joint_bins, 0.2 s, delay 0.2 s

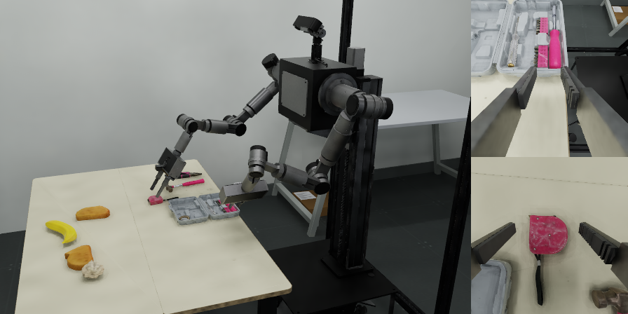R joints 143 -96 -104 -52 2 72 11, 623 -171 49, 55 5 -83, 9 -100 -1, 75. L joints -100 -111 97 -105 -26 108 71, 370 99 63, -1 -71 -71, -100 1 1, 28. Camera 939 1679 872, -32 -88 -34, -94 34 0

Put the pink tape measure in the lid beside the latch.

128 128 127 128 128 127 129 210 128 128 128 128 128 128 128 79
